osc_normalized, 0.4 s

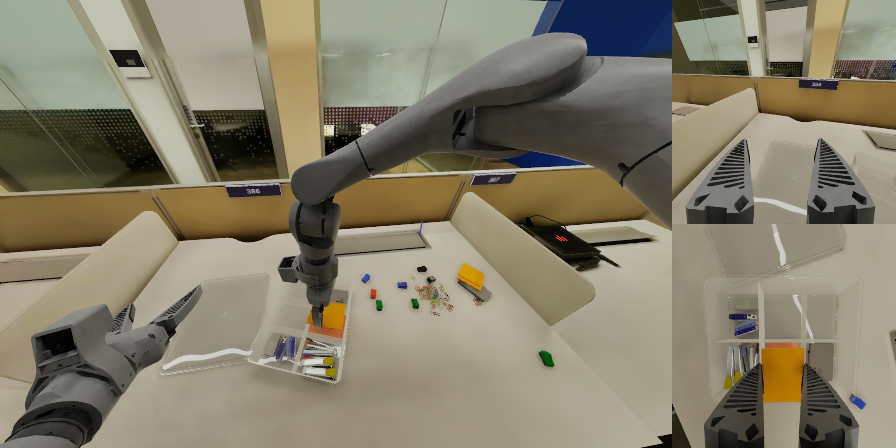R 329 66 90, 0 0 -100, 98 -20 0, 71. L 285 411 234, 86 32 -39, 35 -94 0, 119. Base. Camera 56 27 631, 78 0 -62, 0 -100 0

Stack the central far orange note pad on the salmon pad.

[-0.011, -0.006, -0.068, -0.003, 0.000, -0.004, -0.01, 0.000, 0.000, 0.000, 0.000, 0.000, 0.000, -0.99, 0.000, 0.000, 0.000]
